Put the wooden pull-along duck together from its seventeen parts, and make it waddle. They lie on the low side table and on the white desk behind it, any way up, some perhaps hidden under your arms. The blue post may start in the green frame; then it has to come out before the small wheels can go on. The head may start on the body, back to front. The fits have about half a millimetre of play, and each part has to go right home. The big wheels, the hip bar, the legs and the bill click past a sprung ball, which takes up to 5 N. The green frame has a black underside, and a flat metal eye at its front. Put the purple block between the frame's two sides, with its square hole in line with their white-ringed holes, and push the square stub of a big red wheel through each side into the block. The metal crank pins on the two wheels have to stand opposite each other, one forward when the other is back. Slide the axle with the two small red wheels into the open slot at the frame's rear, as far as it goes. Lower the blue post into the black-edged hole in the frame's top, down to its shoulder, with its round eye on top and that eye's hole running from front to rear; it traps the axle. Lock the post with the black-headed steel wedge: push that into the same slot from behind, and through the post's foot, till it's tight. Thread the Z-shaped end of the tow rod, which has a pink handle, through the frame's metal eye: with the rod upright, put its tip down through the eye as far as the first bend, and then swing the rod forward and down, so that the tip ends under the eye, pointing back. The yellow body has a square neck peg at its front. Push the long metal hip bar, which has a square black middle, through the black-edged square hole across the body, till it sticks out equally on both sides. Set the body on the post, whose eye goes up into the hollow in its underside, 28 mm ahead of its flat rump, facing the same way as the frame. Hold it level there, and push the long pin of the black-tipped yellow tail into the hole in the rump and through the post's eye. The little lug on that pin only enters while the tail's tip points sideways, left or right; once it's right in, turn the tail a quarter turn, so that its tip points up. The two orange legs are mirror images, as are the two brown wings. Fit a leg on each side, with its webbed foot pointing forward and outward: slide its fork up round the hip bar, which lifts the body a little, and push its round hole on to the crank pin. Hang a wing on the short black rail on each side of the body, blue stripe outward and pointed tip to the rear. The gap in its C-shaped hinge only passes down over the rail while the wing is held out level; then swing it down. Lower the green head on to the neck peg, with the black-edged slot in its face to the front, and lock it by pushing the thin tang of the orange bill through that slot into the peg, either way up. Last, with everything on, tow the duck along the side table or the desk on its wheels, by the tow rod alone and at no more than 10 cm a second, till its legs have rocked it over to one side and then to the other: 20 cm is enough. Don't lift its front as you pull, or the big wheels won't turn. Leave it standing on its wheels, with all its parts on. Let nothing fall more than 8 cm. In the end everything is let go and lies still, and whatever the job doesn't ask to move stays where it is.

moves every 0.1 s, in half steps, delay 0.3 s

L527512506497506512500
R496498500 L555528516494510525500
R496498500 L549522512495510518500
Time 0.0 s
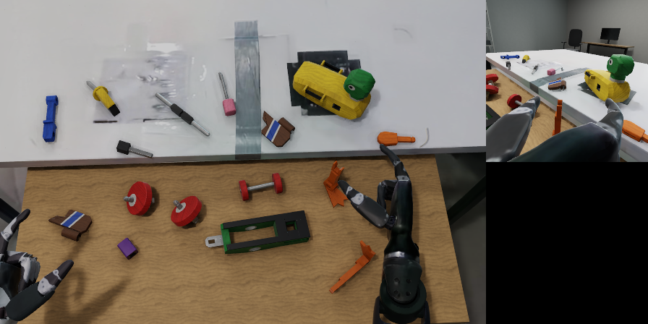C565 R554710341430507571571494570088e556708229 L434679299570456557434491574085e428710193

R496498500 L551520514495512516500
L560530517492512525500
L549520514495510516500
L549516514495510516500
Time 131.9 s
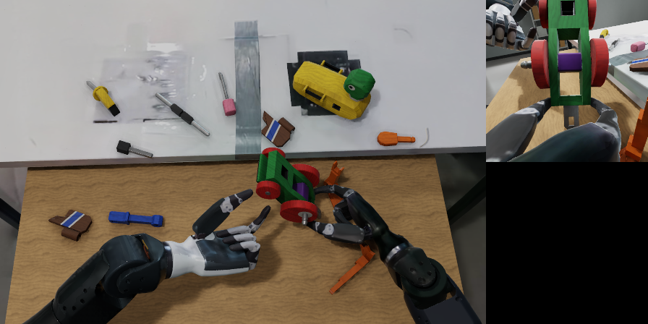C565 R533724328403520510513515598052e591694239 L507695320554485583554582479045e418701256

hold
hold
hold
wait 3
L504504500502496502505
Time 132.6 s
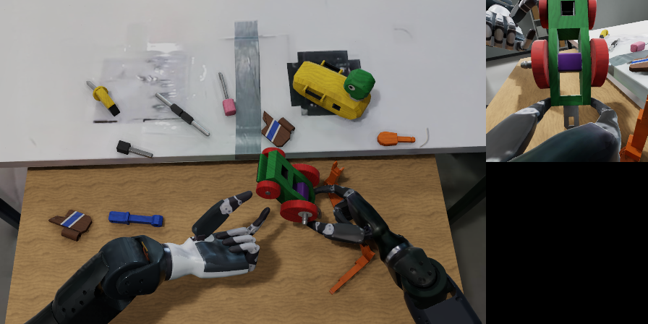C565 R533724328403520510513515598052e591694239 L507695320554485583554581479045e418701255

L506510498506494502505
L510512495506496502500
L512512493504498500500
L508504495
L506502496
hold
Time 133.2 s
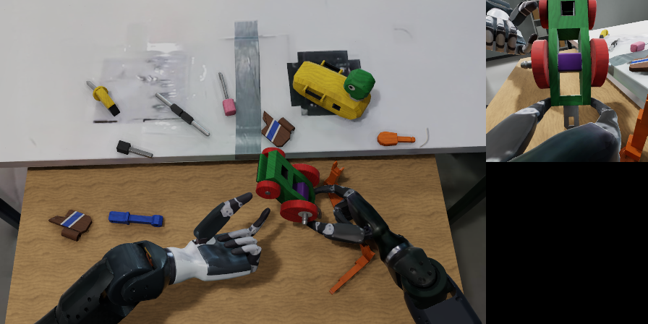C565 R533724328403520510514515598052e591694239 L507697320552483584554583484046e418702254

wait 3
L509490515496504498500
L519484533490508497500
L519482535494506498500
L516478531
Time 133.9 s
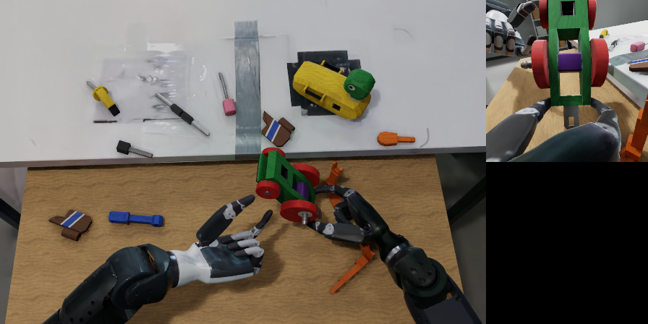C565 R533724328403520510514515598052e591694239 L508698320551483584554582483046e419703254

L511488513
L506494506
L504496500500502498460
L502496500500502500460
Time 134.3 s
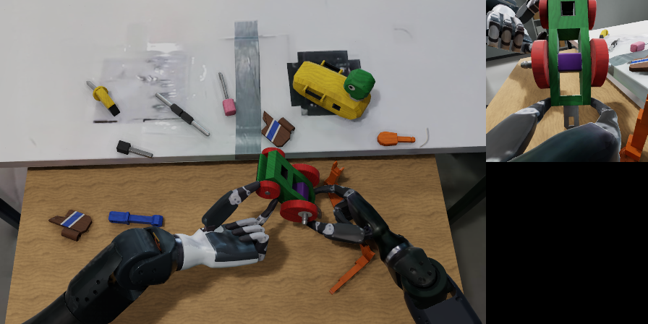C565 R533724328403520510514515598052e591694239 L511696325553486584555581479047e422701259

L502496500500502500466
L502496500500502500466
L502496500502502500466
L502502498
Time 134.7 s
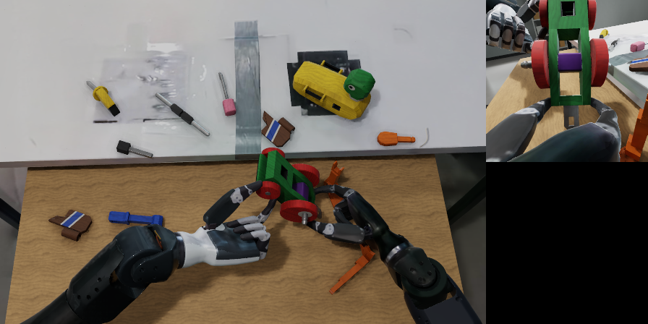C565 R533724328403520510514515598052e591694238 L511696325553486584555581479038e422701259

L504506498
L504508498
L506508496
L506504496500500498517
